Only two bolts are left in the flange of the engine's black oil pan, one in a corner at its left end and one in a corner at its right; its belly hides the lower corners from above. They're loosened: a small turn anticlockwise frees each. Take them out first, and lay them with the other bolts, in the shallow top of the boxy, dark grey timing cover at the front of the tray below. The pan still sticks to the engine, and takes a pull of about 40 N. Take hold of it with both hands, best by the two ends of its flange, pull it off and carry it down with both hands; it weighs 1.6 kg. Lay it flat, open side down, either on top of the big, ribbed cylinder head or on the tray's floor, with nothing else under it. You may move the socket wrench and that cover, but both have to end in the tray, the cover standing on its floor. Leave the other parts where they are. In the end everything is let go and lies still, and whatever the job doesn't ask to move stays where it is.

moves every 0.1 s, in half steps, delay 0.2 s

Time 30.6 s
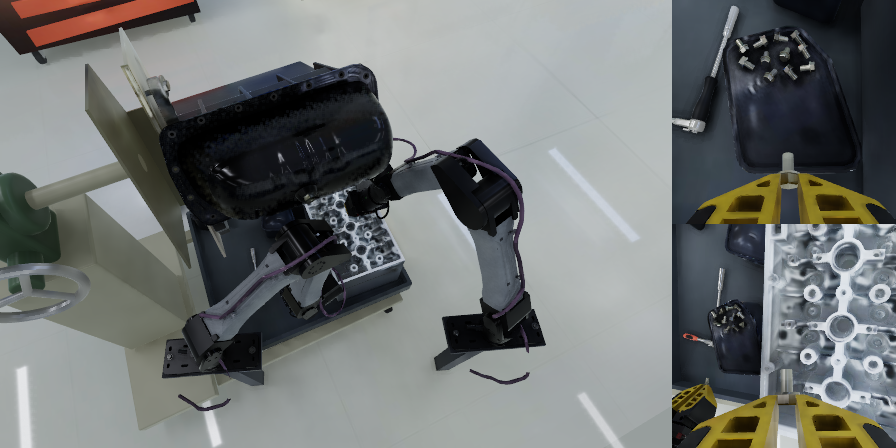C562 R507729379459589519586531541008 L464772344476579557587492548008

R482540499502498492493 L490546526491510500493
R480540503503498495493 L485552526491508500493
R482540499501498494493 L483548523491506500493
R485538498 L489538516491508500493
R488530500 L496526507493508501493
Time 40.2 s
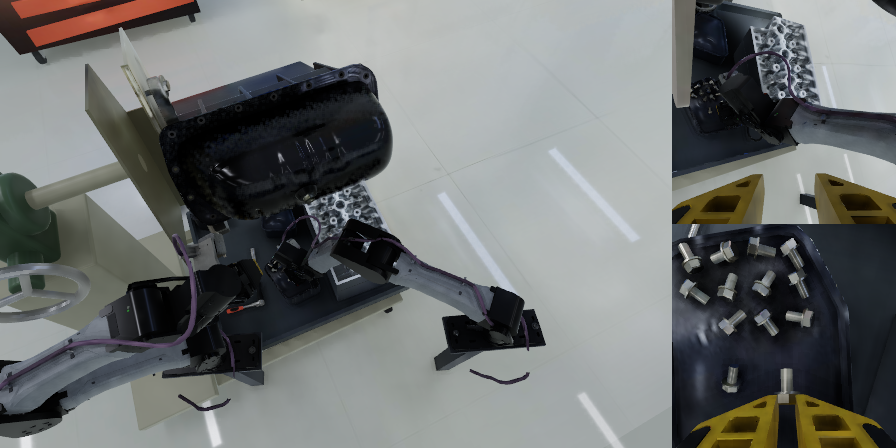C562 R466787356476593529580502560008 L453677321533565568580442517026

R503522495506494494493 L507480495504512489500
R500516496505494496493 L515478494504514489500
R501510494503494495493 L515480494504512489500
R500504496503494495493 L514482496503508490500
R500504496505496496493 L516482495504508489500
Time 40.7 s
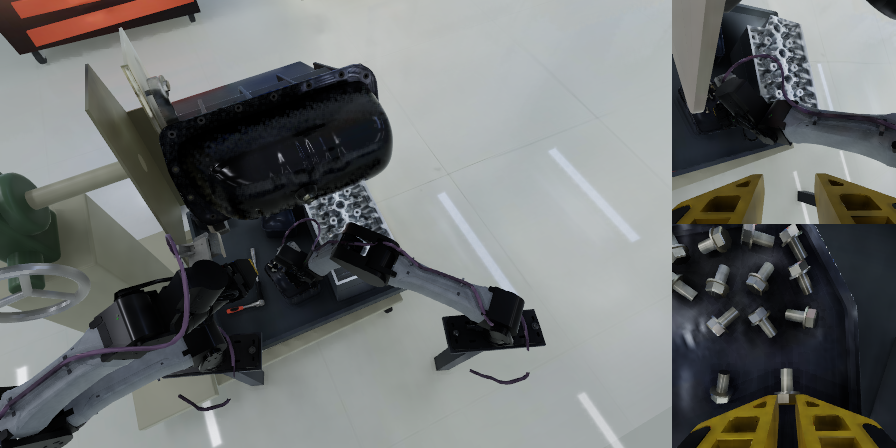C562 R466792356477593530579500561008 L451676320536565567579441515026

R503504495503496495493 L514482496504506489500
R504504493503496495493 L513482498506506490500
R504506493502496497493 L512482500503506490500
R503504495502496497493 L510482499503504490500
R503504495502496497493 L512482500503506490500
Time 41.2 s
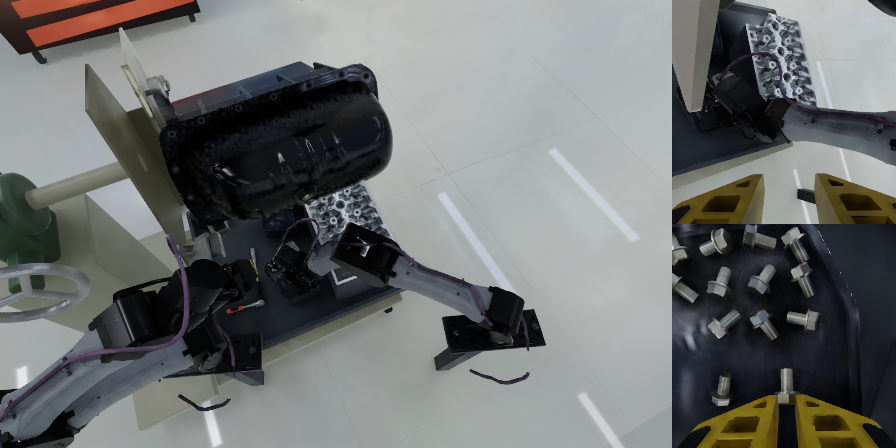C562 R466791357477593530579500561008 L452676320537565567579440514026

R503504495502496497493 L513482498505506491500
R503504495502496497493 L513482498505506491500
R503504495502496497493 L513482498505504491500
R503504495 L509482500505502491500
R503504495 L506482501505500491500
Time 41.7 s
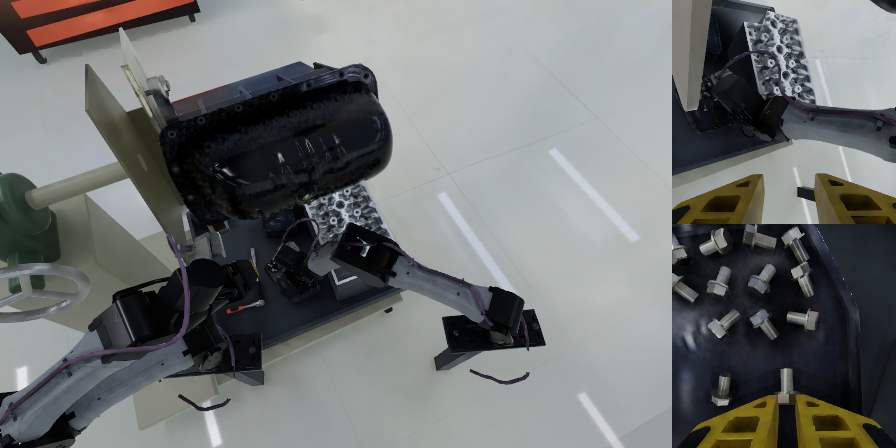C562 R466791357477593530579500561008 L452676320538565566579440513026

R504504497 L505482503505498491500
R503502499 L505482503505500491500
L505482503503500490500
L505482503503500490500
L507482499503502490500
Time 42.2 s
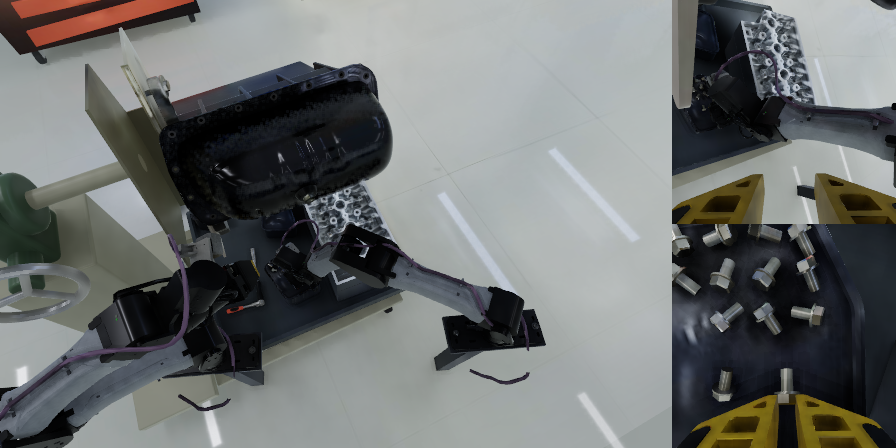C562 R466792356477593530578498563008 L452676320538565566579440512026

L510482499505504491500
L510482499505504491500
L510482499505504491500
L509482500505502491500
L509482500505502491500
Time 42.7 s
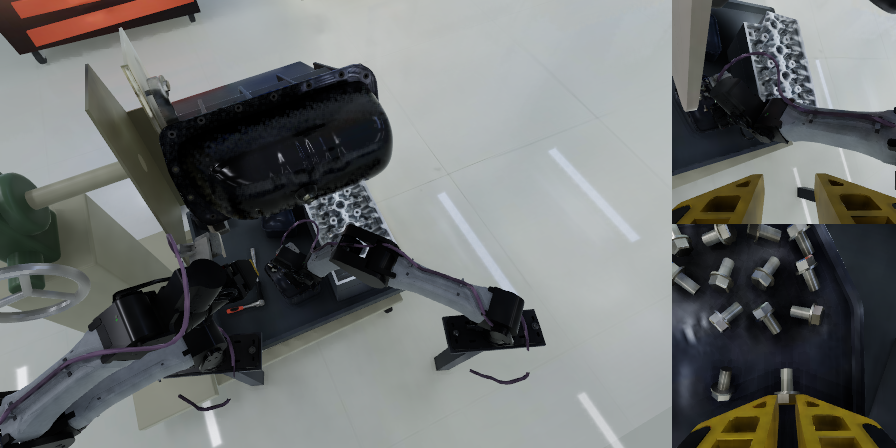C562 R466792356478593530578498563008 L452676320538565566579440513026

L506482501505500491500
L506482501503500490500
L505482503503500490500
L506482501503500490500
L509482500505502491500
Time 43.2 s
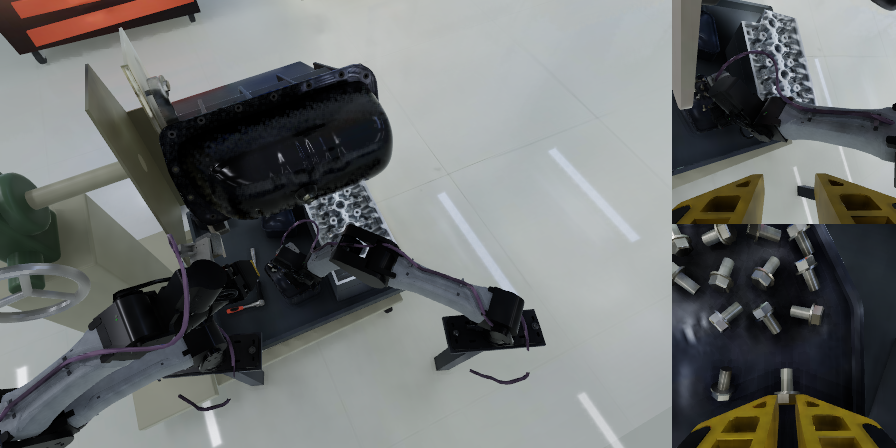C562 R466792356478593530578498563008 L452676320538565566579440512026

L510482499505504491500
L509482500505502491500
L506482501505500491500
L505482503503500490500
L505482503503500490500
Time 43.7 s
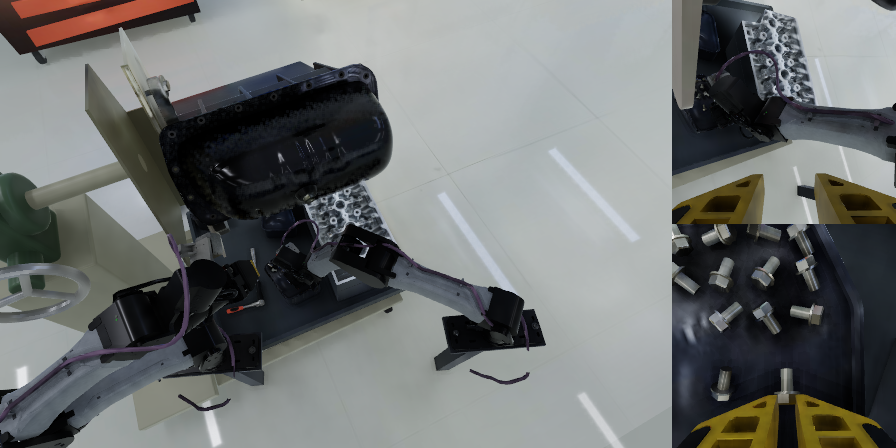C562 R466792356478593530578498563008 L452676320539565566579440512026

L506482501503500490500
L510482499505504491500
L510482499505504491500
L509482500505502491500
L509482500505502491500
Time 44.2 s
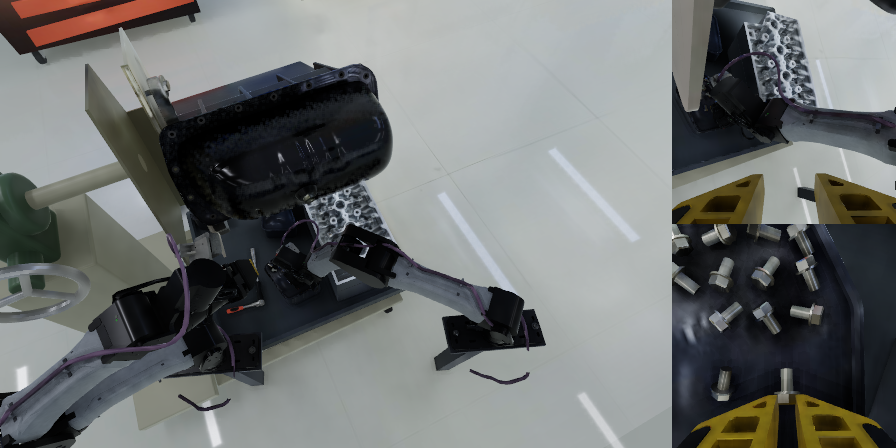C562 R466792356478593530578498563008 L452676320538565566579440513026

L509482500505502491500
L506482501505500491500
L505482503505500491500
L505482503503500490500
L505482503503500490500
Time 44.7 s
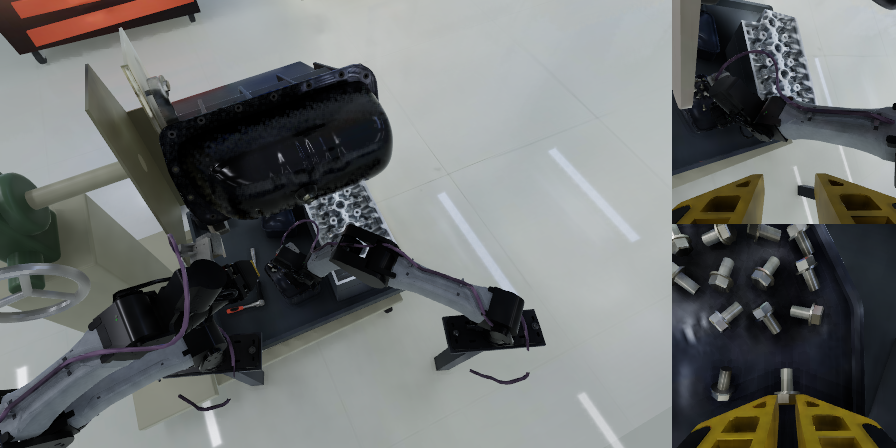C562 R466792356478593530578498563008 L452676320539565566579440512026

L509482500503502490500
L513482498505504491500
L513482498505504491500
L509482500505502491500
L503482504503498490500
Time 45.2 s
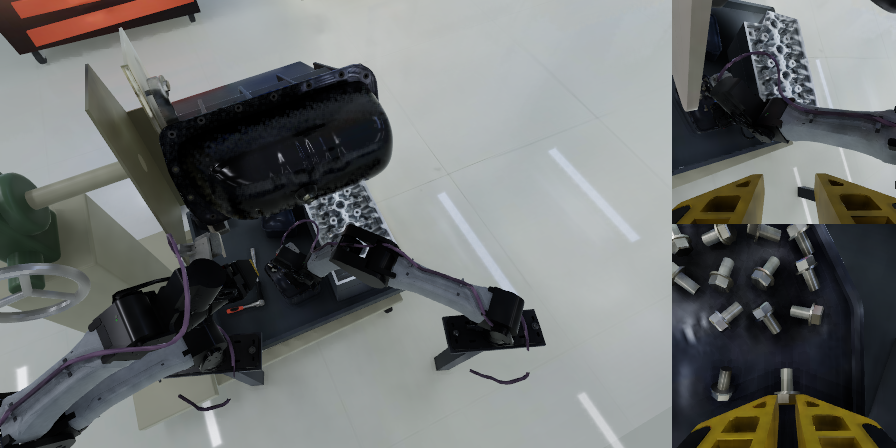C562 R466792356478593530578498563008 L452676320538565566579440513026

L503482504505498491500
L506482501505500491500
L509482500505502491500
L506482501505502491500
L505482503503500490500
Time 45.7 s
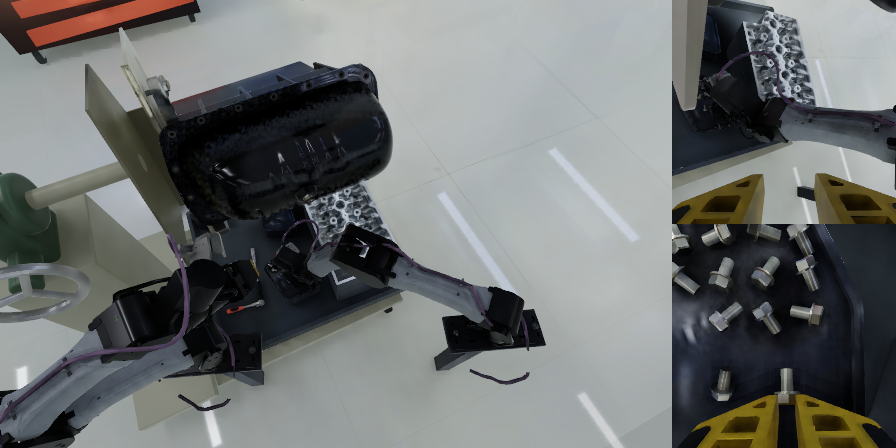C562 R466792356478593530578498563008 L452676320538565566579440512026

L506482501503500490500
L509482500503502490500
L510482499505504491500
L510482499505504491500
R500500500500500500517 L509482500504504489500
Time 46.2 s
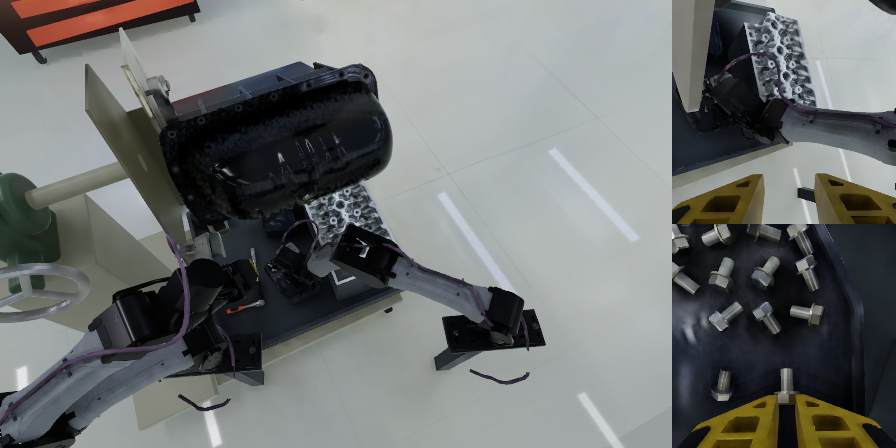C562 R466792356478593530578498563008 L452676320537565566579440514026

R502500501500500500517 L508480502506504485500
R498478503502498505513 L509476505508508482500
R496454507501496510500 L513476505511514481500
R490420513502494517500 L517480503511518484500
R461374529504492530500 L526480498511524484500
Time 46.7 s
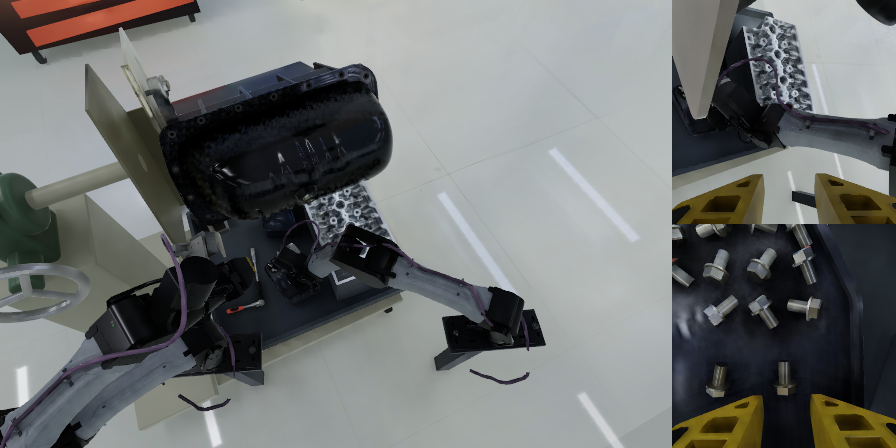C562 R469794355479593530578497563024 L450675321538563568576437515026

R445352541506492538500 L531476497511526485500
R435374539507492536500 L531476497511522488500
R441406531507492529500 L530478496510520490500
R462414522505490528500 L524478498511518488500
R488406518502488529500 L514476503512512486500
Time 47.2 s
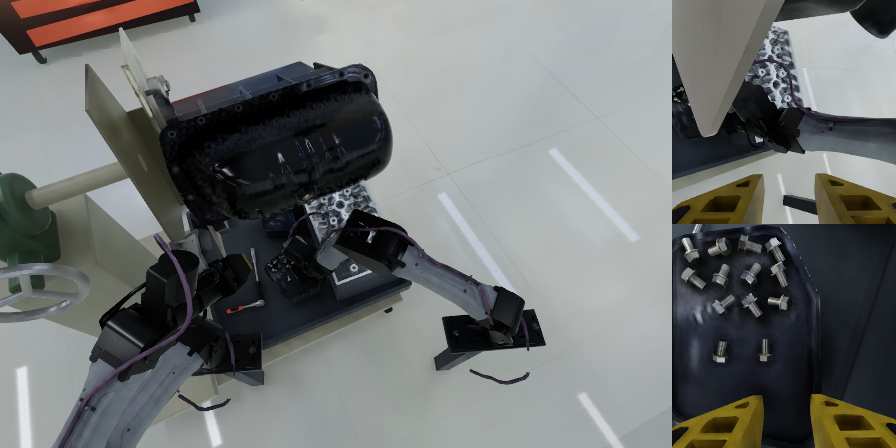C562 R470781357472591530577503563024 L450674322542560568574434512026

R491382525504488534500 L510474506514510487500
R468382537507490536500 L521474500513516489500
R460372544512490541500 L522470498515518490500
R468374537512488541500 L518466501517516489500
R490374531508486539500 L510462506517512489500
